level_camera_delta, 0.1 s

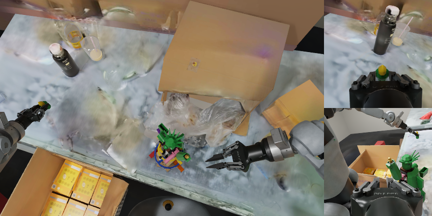R 148 815 110, -86 48 -15, -5 22 97, 17. L -502 1009 384, 17 63 76, 98 -21 -5, 32. Camera 1158, 0 94 34, 100 0 0

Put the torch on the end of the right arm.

R500500500500500500501 L522488492502506498468
